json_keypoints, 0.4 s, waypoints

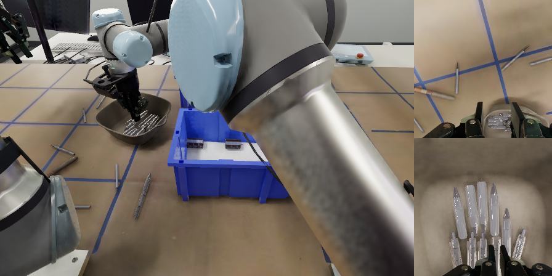R 553 261 36, 0 0 -100, 46 89 0, 9. L 530 522 254, 0 -23 -97, 97 -26 6, 34. Camera -68 -18 508, 74 5 -67, 5 -100 -2
{"right": {"points": [553.0, 261.8, 156.3, 546.5, 248.6, 36.3, 559.7, 274.0, 36.2]}, "left": {"points": [530.7, 549.3, 370.9, 556.1, 515.3, 255.6, 504.3, 529.0, 252.6]}}

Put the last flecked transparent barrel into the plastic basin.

{"right": {"points": [553.0, 263.2, 156.3, 548.7, 253.9, 36.3, 557.9, 271.7, 36.3]}, "left": {"points": [530.7, 549.4, 370.9, 556.0, 515.3, 255.5, 504.4, 529.0, 252.6]}}
